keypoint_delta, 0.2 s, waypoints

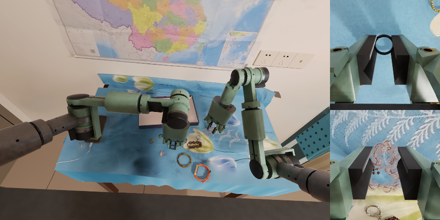R 248 672 408, 1 100 1, 65 0 -76, 24. L 49 672 314, 0 100 0, 98 0 -18, 15. Base. Head 0 52. Camera 690, 2 79 61, 100 -2 0

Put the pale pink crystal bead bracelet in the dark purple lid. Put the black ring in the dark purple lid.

R500500500516500481485500518 L499501500490499503511499499 B500500500
